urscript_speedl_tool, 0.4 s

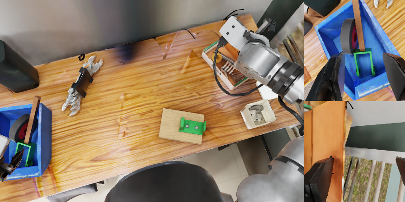R 274 561 369, 37 56 74, 45 -81 38, 77. L -322 570 76, 3 77 64, 90 25 -35, 46. Camera 698, 0 95 31, 100 0 0

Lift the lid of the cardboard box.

speedl(in_tool([-0.021, 0.012, 0.040, 0.00, -0.05, 0.10]), a=5) # right
rq_move(9) # right
speedl(in_tool([0.000, 0.000, 0.000, 0.00, 0.00, 0.00]), a=5) # left
rq_move(109) # left
